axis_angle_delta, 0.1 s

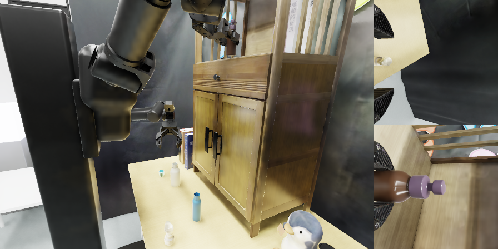R 496 -29 784, 87 42 -25, 44 -90 2, 43. L 198 -4 324, -32 -86 -40, -94 35 0, 72. Camera -26 -759 644, 37 89 -27, 92 -39 0

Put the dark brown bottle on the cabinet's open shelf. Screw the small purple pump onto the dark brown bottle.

right position: 0.5 0.1 -0.5; rotation: -0.60 0.21 -0.77 0.3; gripper: 0.0
left rotation: 0.94 -0.31 0.18 0.1; gripper: 7.2
